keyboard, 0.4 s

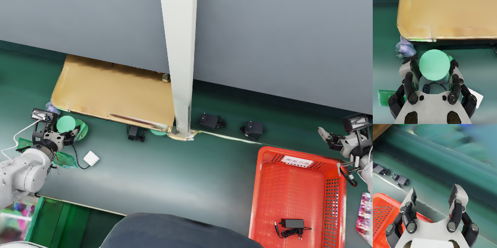R 444 829 219, -25 54 80, 95 0 30, 84. L -415 955 250, 17 62 76, 97 0 -22, 71. Camera 1004, 0 97 26, 100 0 0

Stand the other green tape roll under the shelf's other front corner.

L> f1 w1 x20
